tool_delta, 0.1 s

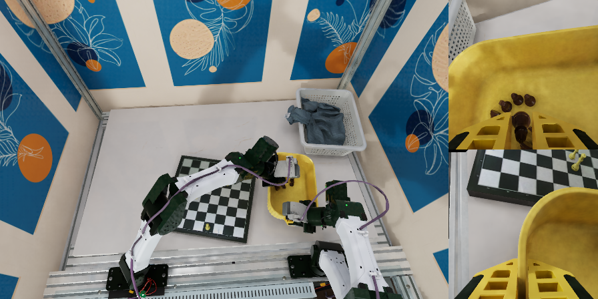R 197 851 291, -71 67 22, 10 -21 97, 5. L 202 808 425, 77 63 11, -6 24 -97, 12. Camera 954, -2 83 55, 100 2 0

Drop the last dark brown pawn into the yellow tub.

R500500500500500500495 L513494511504505500488
